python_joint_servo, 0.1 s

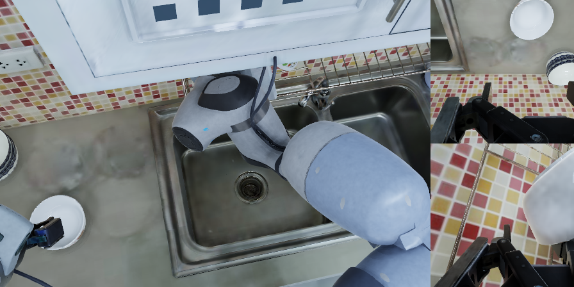R joints 4 10 15 -117 -106 123 14, 714 -187 378, 80 -58 -18, -36 -22 -90, 50. L joints 5 -63 7 -159 2 125 8, 345 313 403, 48 1 -88, -2 100 0, 88. Camera 141 18 1113, 38 -8 -92, -20 -98 0
right.servo_j([0.068, 0.175, 0.265, -2.039, -1.842, 2.153, 0.242])
right.gripper.move(0.050)
left.servo_j([0.087, -1.098, 0.124, -2.779, 0.034, 2.184, 0.141])
left.gripper.move(0.088)

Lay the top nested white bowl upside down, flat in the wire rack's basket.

right.servo_j([0.063, 0.185, 0.281, -1.995, -1.653, 2.221, 0.298])
right.gripper.move(0.068)
